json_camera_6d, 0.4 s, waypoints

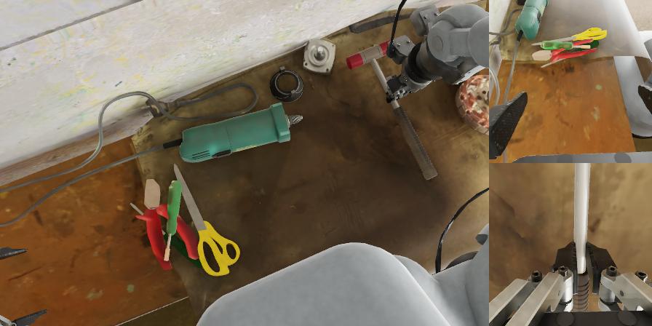R 292 -127 1320, -13 26 96, 91 -36 22, 13. L -335 190 1086, 72 -16 68, 39 90 -19, 100. Camera 1292, 0 -21 -98
{"right": {"position": [0.292, -0.127, 1.320], "rotation": [-0.404, -0.894, 0.192, 0.906, -0.362, 0.219], "gripper": 0.013}, "left": {"position": [-0.335, 0.190, 1.086], "rotation": [0.579, -0.402, -0.710, 0.387, 0.901, -0.194], "gripper": 0.100}}

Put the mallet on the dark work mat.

{"right": {"position": [0.295, -0.125, 1.329], "rotation": [-0.400, -0.896, 0.194, 0.908, -0.359, 0.216], "gripper": 0.000}, "left": {"position": [-0.335, 0.190, 1.086], "rotation": [0.578, -0.403, -0.709, 0.388, 0.901, -0.196], "gripper": 0.100}}
